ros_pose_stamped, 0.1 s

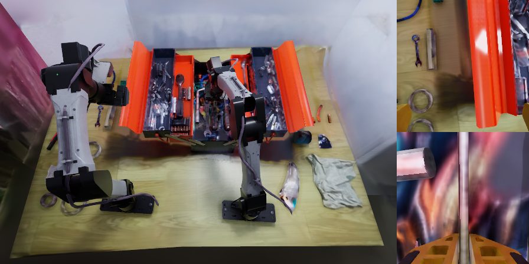R 487 -82 66, 28 6 -96, 3 -100 -5, 7. L 272 279 317, 48 1 -87, 0 -100 -1, 94. Camera -182 -37 913, 50 2 -87, 6 -100 2
right_pose: {position: {x: 0.4874, y: -0.0817, z: 0.0660}, orientation: {x: -0.989, y: -0.014, z: -0.141, w: 0.027}}
right_gripper: {position: 0.0070}
left_pose: {position: {x: 0.2717, y: 0.2790, z: 0.3174}, orientation: {x: -0.968, y: 0.001, z: -0.250, w: 0.005}}
left_gripper: {position: 0.0940}

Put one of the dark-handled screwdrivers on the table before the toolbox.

right_pose: {position: {x: 0.4823, y: -0.0851, z: 0.1112}, orientation: {x: -0.991, y: -0.015, z: -0.132, w: 0.026}}
right_gripper: {position: 0.0000}
left_pose: {position: {x: 0.2717, y: 0.2789, z: 0.3174}, orientation: {x: -0.968, y: 0.001, z: -0.250, w: 0.004}}
